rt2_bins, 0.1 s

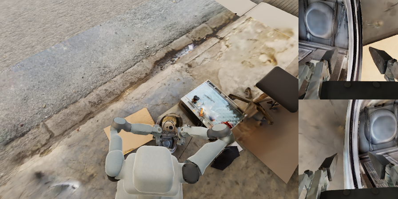R 273 -274 115, -11 10 -99, 19 98 8, 61. L 276 -65 121, -6 -9 -99, -16 98 -8, 61. Camera 47 15 1568, 44 2 -90, 5 -100 0

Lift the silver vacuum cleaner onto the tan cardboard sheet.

0 127 128 126 128 128 129 105 128 128 126 128 127 127 104
